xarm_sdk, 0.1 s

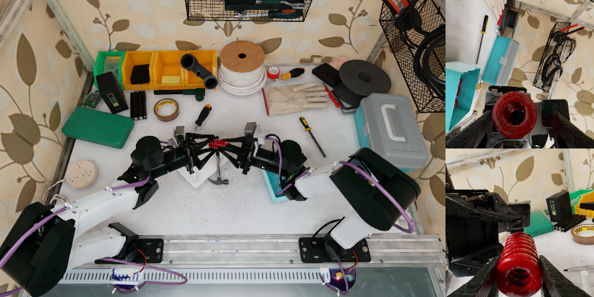R 256 15 189, 34 94 8, 91 -31 -27, 29. L 259 49 196, 47 -87 -13, 29 2 96, 47. Camera -114 -4 840, 49 3 -87, 0 -100 -4
right.set_servo_cartesian([256.1, 14.9, 189.0, -73.4, -73.5, -35.9])
right.set_gripper_position(270)
left.set_servo_cartesian([258.6, 48.7, 195.6, 97.5, 15.4, 30.2])
left.set_gripper_position(434)

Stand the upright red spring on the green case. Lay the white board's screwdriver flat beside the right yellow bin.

right.set_servo_cartesian([253.0, 13.9, 191.7, -68.2, -73.1, -41.3])
right.set_gripper_position(169)
left.set_servo_cartesian([268.6, 32.6, 208.7, 94.9, 15.3, 30.5])
left.set_gripper_position(445)
